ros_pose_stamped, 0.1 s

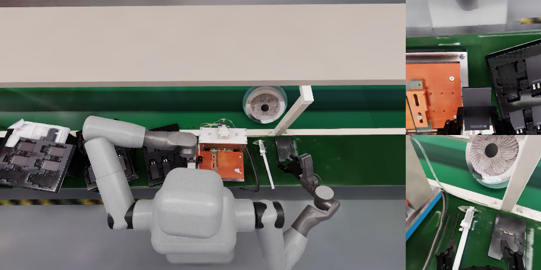R 263 -438 153, 76 32 -57, 38 -93 -1, 70. L 253 19 155, -1 0 -100, 1 100 0, 41. Camera -7 -34 1206, 36 1 -93, 0 -100 -1
right_pose: {position: {x: 0.2625, y: -0.4378, z: 0.1531}, orientation: {x: -0.869, y: -0.167, z: -0.456, w: 0.095}}
right_gripper: {position: 0.0702}
left_pose: {position: {x: 0.2526, y: 0.0194, z: 0.1548}, orientation: {x: -0.006, y: -1.000, z: -0.002, w: 0.003}}
left_gripper: {position: 0.0413}

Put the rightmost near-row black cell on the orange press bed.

left_pose: {position: {x: 0.2533, y: -0.0143, z: 0.1603}, orientation: {x: -0.009, y: -1.000, z: -0.002, w: 0.002}}
left_gripper: {position: 0.0305}
